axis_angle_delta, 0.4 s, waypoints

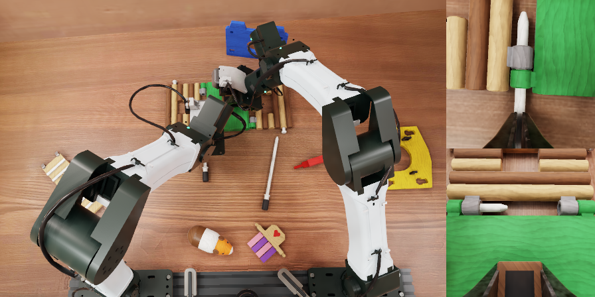R 441 22 36, -1 67 -74, 100 3 0, 26. L 344 83 19, 42 3 -91, 3 -100 -1, 7. Camera 50 10 786, 33 3 -94, -1 -100 -4

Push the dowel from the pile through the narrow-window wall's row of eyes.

right position: 0.0 0.0 0.0; rotation: -0.04 0.90 -0.44 0.1; gripper: 0.0
left position: -0.1 0.0 -0.1; rotation: 0.00 0.02 -1.00 0.5; gripper: 3.0
